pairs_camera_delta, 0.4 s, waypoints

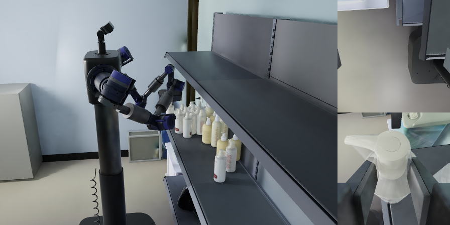R 12 -63 2189, 1 42 91, 100 0 -2, 25. L 14 -48 2387, -1 94 33, 10 33 -94, 90. Camera 870, 0 -94 -34

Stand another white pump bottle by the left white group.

R: position x=+12 y=-12 z=+36 rotation rx=+0.1 ry=+9.9 rz=+3.4 grip=-25 | L: position x=+0 y=+0 z=+0
